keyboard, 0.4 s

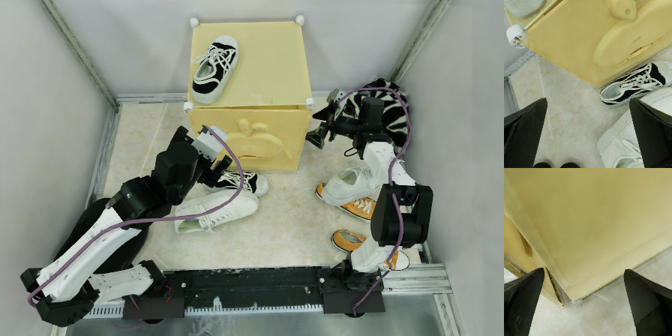R 187 770 565, -86 22 46, 48 2 88, 86. L -127 637 384, 28 39 88, 82 38 -43, 85. Camera 996, 0 88 47, 100 0 0

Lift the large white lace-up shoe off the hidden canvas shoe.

L> d2 f42 s39 i1 e6 j9
